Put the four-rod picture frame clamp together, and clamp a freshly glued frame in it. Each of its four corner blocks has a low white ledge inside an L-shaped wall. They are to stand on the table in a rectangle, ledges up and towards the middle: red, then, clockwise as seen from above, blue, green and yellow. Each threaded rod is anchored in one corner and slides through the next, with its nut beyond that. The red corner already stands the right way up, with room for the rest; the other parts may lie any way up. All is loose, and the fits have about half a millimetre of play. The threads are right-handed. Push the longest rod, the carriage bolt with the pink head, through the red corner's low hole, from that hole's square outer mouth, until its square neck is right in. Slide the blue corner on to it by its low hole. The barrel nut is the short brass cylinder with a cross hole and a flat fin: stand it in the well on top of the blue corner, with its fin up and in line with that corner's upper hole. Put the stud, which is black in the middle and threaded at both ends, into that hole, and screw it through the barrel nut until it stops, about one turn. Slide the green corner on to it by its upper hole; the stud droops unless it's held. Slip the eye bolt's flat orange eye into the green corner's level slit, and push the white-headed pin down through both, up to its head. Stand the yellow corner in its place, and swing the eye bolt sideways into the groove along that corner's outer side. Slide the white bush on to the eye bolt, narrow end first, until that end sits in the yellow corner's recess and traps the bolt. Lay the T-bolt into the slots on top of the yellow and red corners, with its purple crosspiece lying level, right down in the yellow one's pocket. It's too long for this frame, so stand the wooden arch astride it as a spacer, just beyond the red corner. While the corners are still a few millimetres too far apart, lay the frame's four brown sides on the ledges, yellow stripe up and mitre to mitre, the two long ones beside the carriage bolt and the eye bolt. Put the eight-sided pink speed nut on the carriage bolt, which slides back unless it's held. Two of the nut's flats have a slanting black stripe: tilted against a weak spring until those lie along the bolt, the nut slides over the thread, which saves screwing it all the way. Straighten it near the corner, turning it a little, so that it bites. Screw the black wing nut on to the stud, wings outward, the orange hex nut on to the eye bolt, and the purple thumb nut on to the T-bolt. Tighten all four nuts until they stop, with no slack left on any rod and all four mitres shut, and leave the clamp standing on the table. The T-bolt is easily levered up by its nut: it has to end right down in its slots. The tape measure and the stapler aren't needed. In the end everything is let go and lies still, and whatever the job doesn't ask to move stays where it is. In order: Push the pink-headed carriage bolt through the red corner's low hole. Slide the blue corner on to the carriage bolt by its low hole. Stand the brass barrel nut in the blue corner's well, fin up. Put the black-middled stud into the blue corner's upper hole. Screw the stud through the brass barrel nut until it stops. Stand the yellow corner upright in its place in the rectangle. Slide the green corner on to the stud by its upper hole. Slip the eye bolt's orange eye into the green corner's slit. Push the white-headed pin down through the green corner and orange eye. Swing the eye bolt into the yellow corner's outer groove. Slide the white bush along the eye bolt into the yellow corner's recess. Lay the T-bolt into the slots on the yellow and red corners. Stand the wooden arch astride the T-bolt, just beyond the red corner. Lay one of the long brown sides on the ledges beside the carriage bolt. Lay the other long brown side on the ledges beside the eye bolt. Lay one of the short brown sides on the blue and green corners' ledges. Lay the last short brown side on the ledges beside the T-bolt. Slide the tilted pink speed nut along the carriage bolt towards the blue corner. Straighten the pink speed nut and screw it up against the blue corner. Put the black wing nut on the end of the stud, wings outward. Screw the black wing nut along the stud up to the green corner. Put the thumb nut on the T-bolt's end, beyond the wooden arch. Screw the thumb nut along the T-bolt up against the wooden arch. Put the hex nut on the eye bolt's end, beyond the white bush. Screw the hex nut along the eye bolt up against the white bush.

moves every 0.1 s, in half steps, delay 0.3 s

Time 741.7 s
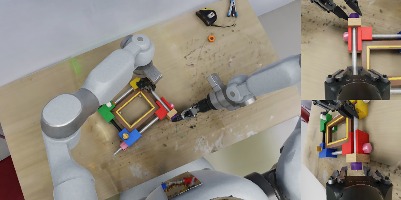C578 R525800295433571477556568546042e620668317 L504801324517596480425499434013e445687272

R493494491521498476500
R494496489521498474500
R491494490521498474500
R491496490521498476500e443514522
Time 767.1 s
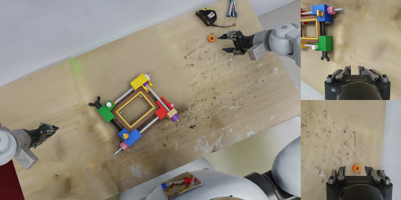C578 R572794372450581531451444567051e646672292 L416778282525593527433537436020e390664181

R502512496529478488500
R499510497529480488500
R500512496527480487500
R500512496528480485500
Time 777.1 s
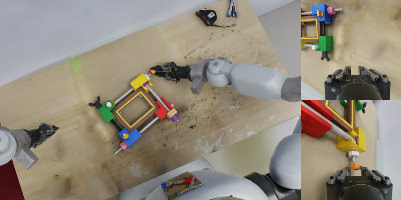C578 R502806346418553522461420545026e624707295 L416778282525593527433537436020e390664181

R493498497506502502504
R492500493
R490498492500500500490
R490498492
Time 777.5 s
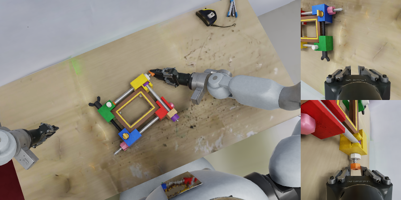C578 R501806345415542530469412535026e624711292 L416778282525593527433537436020e390664181

R491498490
R487498488
R489498489
R489498489
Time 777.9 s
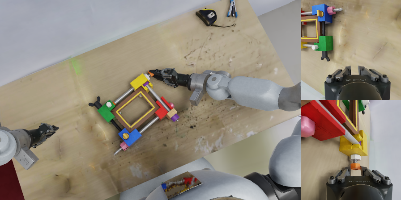C578 R500806344415542531469412535026e623711291 L416778282525593527433537436020e390664181

R492498488499498502504
R492498488
R493500491499498502490
R493500491
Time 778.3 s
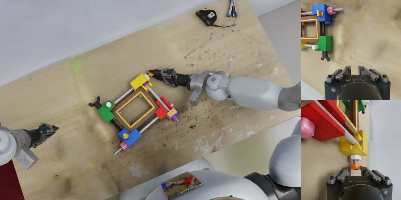C578 R500806344415542532469412535026e623711291 L416778282525593527433537436020e390664181

R495500491
hold
hold
hold
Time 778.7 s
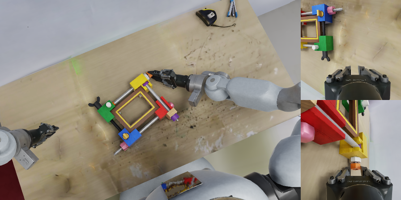C578 R499806343414542531470411535026e623711291 L416778282525593527433537436020e390664181

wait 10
R496494500493500495490
R492490499487500488490
R491488501480498481490
R490488503472498478490
R491488505472498478490
R493490508472500478490
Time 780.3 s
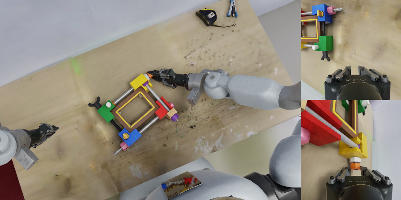C578 R499806343418550528464417541026e624709293 L416778282525593527433537436020e390664181

R494492508473500476490
R494494510475500477490
R495494513473500476490
R497496514473500476490
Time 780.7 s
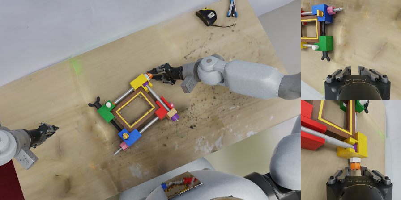C578 R499806342429569514450436558026e622705298 L416778282525593527433537436020e390664181

R498498516473500476490
R499498517473502476490
R499500517474502474490
R501500518474502474490
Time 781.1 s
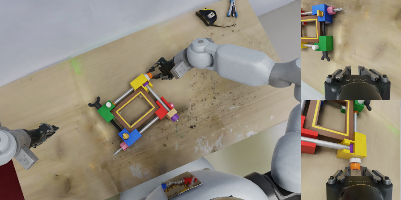C578 R499806342443582497439460568026e613704305 L416778282525593527433537436020e390664181

R503502519472504473490
R505504519472504473490
R504502517474504474490
R505502515474504474490
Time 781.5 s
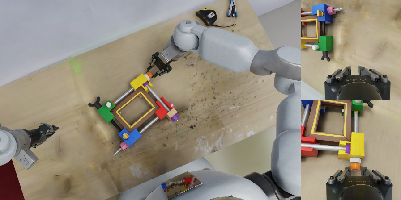C578 R500806341459588478434488574026e599703312 L416778282525593527433537436020e390664181

R502502512483504482490
R499500508492504488490e456484512
R498498504495504491490e470482509
R496498500496502494490
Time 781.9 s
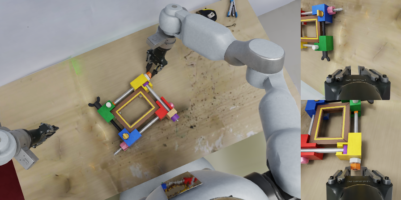C578 R500806341473588461433512573026e581703316 L416778282525593527433537436020e390664181

R494498498495502496490
R496498498
R497498501
R496498500
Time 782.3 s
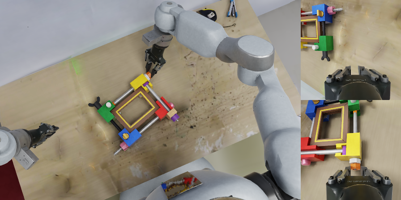C578 R500806341479588457436521574026e574700318 L416778282525593527433537436020e390664181

R496498500
R497498501
R497498501
R496498500
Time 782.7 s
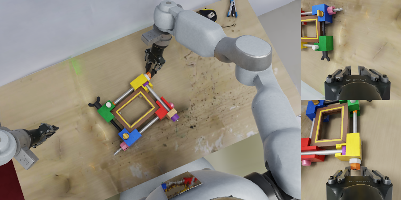C578 R500806341479587456436522574026e573700318 L416778282525593527433537436020e390664181

R496498500
R497498501
R497498501
R496498500
R496498500
R497498501
R497498501500500500514
R496498500500500500513
R496496500500500500510
R497496503
R496496505
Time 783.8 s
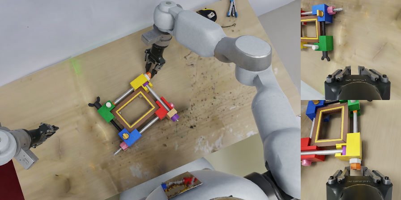C578 R500807341480587456436522573032e572700318 L416778282525593527433537436020e390664181

R496496505
R496496505
R496494505
R496496505
R496496505
R496496505
R496496505
R496496505
R498496506
R498496506
R498496504
R497496503
R497496503
R497496503
R497496503
R498496504
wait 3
